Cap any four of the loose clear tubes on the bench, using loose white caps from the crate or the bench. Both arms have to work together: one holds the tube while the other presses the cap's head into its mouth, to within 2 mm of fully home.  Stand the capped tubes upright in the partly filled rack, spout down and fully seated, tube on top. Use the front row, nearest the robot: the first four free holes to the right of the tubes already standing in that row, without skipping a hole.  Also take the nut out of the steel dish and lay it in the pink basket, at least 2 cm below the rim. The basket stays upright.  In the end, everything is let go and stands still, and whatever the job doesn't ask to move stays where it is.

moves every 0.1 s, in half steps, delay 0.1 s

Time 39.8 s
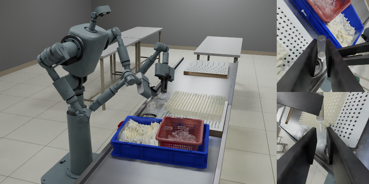C520 R525671696556565552512556418017e422679637 L542666700497582443426460446014e492665773

R465522406480502522500 L501528521536454487490
R468530397477502525500 L498528520534452484490
R471530394477504525500 L495530517531450480490e521498518
R469532394476504528500e529482473 L497530516528450477490e529494522
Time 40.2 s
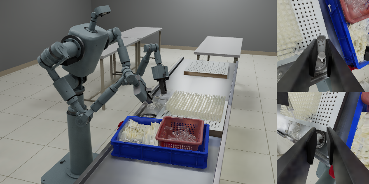C520 R518677675543581540501544410017e427676628 L543671705523593470451485414014e494665774

R468534397476502528500e527482480 L500534523527450474490
R469532401478504527500 L498532520523450470490
R467534395476504528500 L496536518520452465490e498504501
R469532394475502526500 L498536518516454462490e494506502
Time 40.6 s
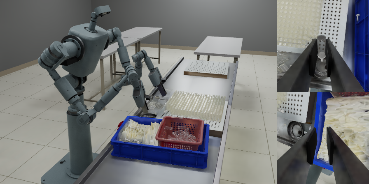C520 R511684652525594523491526404017e432672620 L544675710550587502489508401014e493665773

R467534395477502525500e508488468 L500538519513456457490
R465536396478504523500e500494475 L498540520509458454490
R462538403483504519500 L498540520509462452490
R459542402486502515500 L500540519507464449490
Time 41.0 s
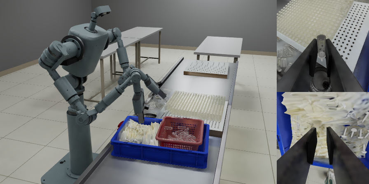C520 R503691631510599508487509401017e432671612 L545680715571564529528512405014e488667770

R461544408488502513500 L500542519505470449490e447524495
R462546416489502512500e463512475 L500546519504476452490e439526496
R474546444494502508500e467516497 L496556514501486468490
R484544472497502503500 L501560508500494481490
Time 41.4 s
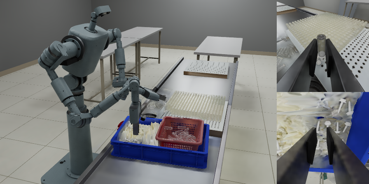C520 R496701614502600501485501401017e426672605 L545686719580538547550502413014e478670768

R492534488 L504550505499498490490e469516509
R497522497 L503542503e467516509
R498510501 L499534503
R498504501 L501522502
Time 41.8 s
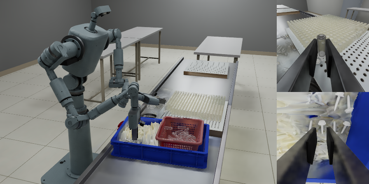C520 R496706613501600500485500401017e422674605 L545691719581534549552500415014e473672767

L504518501
L504518501
L504518501
L504518501
L503512501
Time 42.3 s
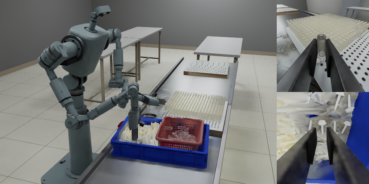C520 R496706613501600500485500401017e422674606 L545692719581534548551499414014e473672768

L501508502
L501504502
hold
hold
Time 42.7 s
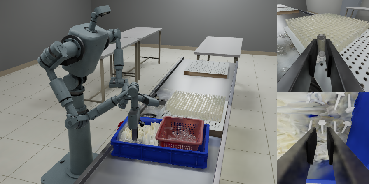C520 R496706613501600500485500401017e422674606 L545693720581534547551499414014e474672768

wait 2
L500502500503502501490
L502506499
L503514501
L501520502503502503490e477506500
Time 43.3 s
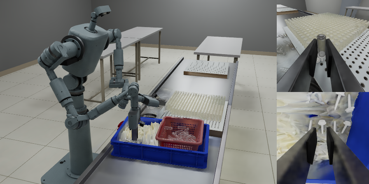C520 R496706613501600500485500401017e422674606 L546694719582534547550499413014e473673769

L501524502e471508497
L496528501
L498520501
L500512500
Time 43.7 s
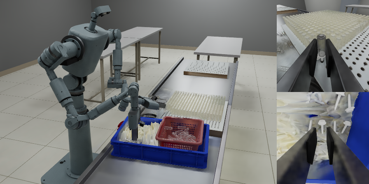C520 R496706613501600500485500401017e422674606 L546699720581535547549501413014e470674769

L500506500
hold
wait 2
L500504500
L500506500
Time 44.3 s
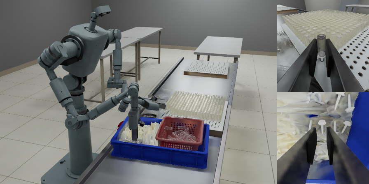C520 R495706613501600500485500401017e422674606 L546700720581534547549501413014e469674769

L500516500
L500524500
L498526501
L498522501e483502495
